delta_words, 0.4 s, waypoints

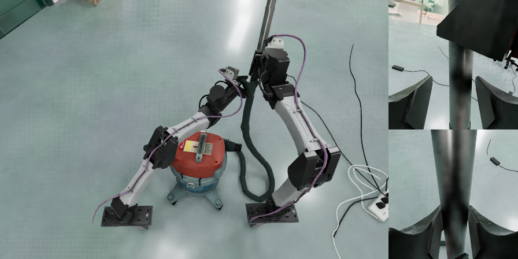R 252 563 672, 0 16 99, 100 6 -1, 34. L 235 625 644, 70 -33 63, 57 -27 -78, 61. Camera 1260, -1 85 53, 100 1 0

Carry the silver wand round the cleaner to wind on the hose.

R close 34 L right 11 down 22 near 2 tipnear 2 cw 2 tipleft 2 close 1
